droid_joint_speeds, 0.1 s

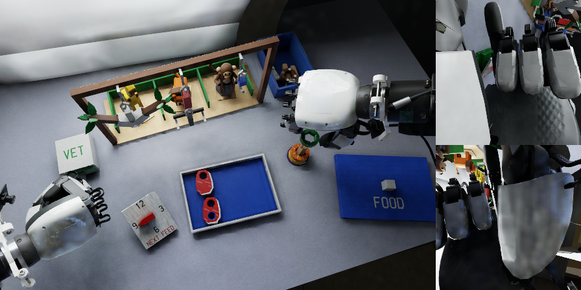R joints -31 -49 65 -80 32 -3, 417 -189 109, -15 12 -98, -60 -80 -1, 32, tips 22 103 80, 26 47 87, 23 74 8, 41 72 -2, 58 70 -13. L joints 77 -50 67 33 -63 105, 415 271 74, 49 7 -87, 12 -99 -2, 29, tips 35 -100 70, 36 -49 77, 15 -76 6, 30 -74 -6, 46 -72 -18. Camera 225 27 636, 36 -7 -93, -20 -98 0

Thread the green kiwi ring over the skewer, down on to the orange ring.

[-0.14, -0.07, 0.04, 0.24, 0.00, -0.24, 0.85, 0.000, 0.000, 0.000, 0.000, 0.000, 0.000, 0.000, 0.000, 0.000, 0.000, 0.000, 0.000, 0.000, 0.000, 0.000, 0.00, 0.00, 0.00, 0.00, 0.00, 0.00, 0.66, 0.000, 0.000, 0.000, 0.000, 0.000, 0.000, 0.000, 0.000, 0.000, 0.000, 0.000, 0.000, 0.000, 0.000, 0.000]
